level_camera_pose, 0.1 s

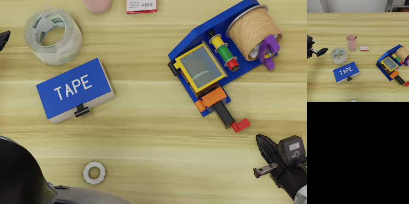R 82 846 190, -46 38 80, -88 -31 -36, 0. L -414 693 389, 39 46 80, -87 -10 48, 84. Camera 877, -14 94 31, 99 14 0
R520712298454538580412469464000 L396673347539546580413490548084

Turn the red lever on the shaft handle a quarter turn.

R519711298453537580413468463000
